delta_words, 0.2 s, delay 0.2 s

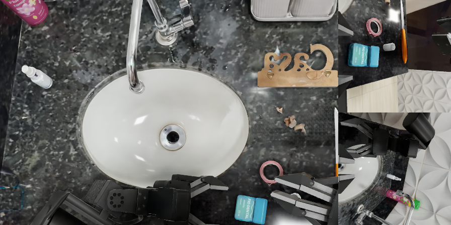R 60 695 34, -90 28 35, 28 -26 92, 17. L -44 816 7, 82 57 -6, -8 2 -100, 62. Camera 859, -16 96 22, 99 16 0

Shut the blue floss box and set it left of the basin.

R right 0 tipaway 0 close 1 L right 3 down 1 away 6 tipnear 1 cw 5 tipright 1 close 1
